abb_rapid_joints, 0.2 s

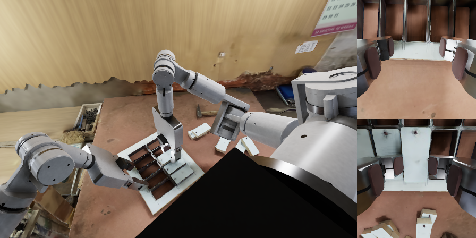R joints 146 -76 47 87 -131 120 -38, 410 -299 37, 0 -1 -100, 99 -10 0, 51. L joints -126 -106 153 -86 -36 91 16, 420 -121 39, -2 -42 -91, -100 6 0, 102. Torso joints 331. Base. Head -41 47. Camera 47 -38 774, 51 -45 -73, -66 -75 0
T_ROB_R: MoveAbsJ [146.0,-75.8,47.4,87.4,-130.6,119.9,-38.5], vmax, fine, tool0;
T_ROB_R: g_MoveTo 50.5;
T_ROB_L: MoveAbsJ [-125.6,-106.5,153.4,-86.0,-35.7,90.8,16.2], vmax, fine, tool0;
T_ROB_L: g_MoveTo 102.0;
Set_torso [330.5];
Set_base [0.0,0.0,0.0];
Set_head [-41.0,46.8];

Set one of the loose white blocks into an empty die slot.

T_ROB_R: MoveAbsJ [146.1,-76.0,47.4,87.2,-130.3,120.2,-38.4], vmax, fine, tool0;
T_ROB_R: g_MoveTo 49.5;
T_ROB_L: MoveAbsJ [-125.5,-106.5,153.4,-86.0,-35.6,90.8,16.3], vmax, fine, tool0;
Set_head [-40.9,46.9];
